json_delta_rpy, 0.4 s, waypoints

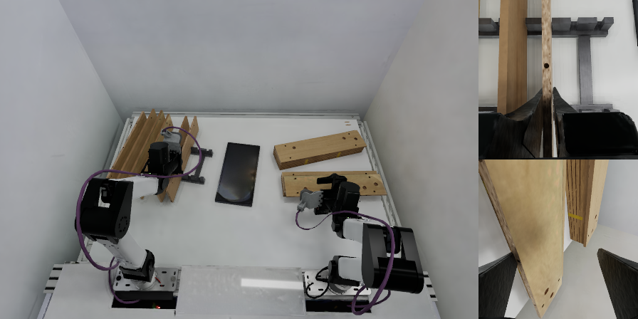R 327 -334 82, 84 13 -52, 53 2 85, 90. L 427 250 92, 85 -14 -50, -16 -99 0, 8. Camera -178 -6 972, 57 2 -82, 2 -100 -1

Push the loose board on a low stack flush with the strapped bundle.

{"right": {"position": {"x": -43.9, "y": -8.0, "z": 9.6}, "rotation": {"roll": 18.3, "pitch": 9.6, "yaw": -16.9}, "grip": 1.00}, "left": {"position": {"x": -0.5, "y": -1.7, "z": 23.6}, "rotation": {"roll": 0.0, "pitch": 0.2, "yaw": 0.2}, "grip": 0.00}}
